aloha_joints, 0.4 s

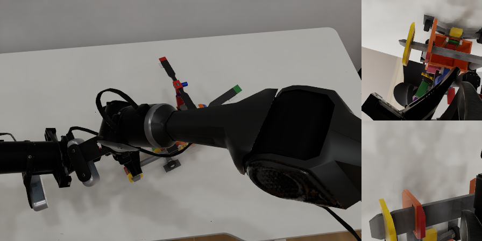R joints 56 144 -104 -24 37 -38, 337 112 107, 35 12 -93, 87 32 37, 13. L joints 9 133 -48 -90 59 -23, 316 171 119, 20 -84 -50, 91 35 -23, 11. Camera 19 24 718, 51 -6 -86, -11 -99 0
[0.158, 2.315, -0.832, -1.569, 1.023, -0.404, 0.11, 0.978, 2.507, -1.813, -0.417, 0.654, -0.662, 0.13]

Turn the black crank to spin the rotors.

[0.169, 2.338, -0.880, -1.544, 1.032, -0.436, 0.00, 0.982, 2.506, -1.808, -0.416, 0.649, -0.663, 0.04]
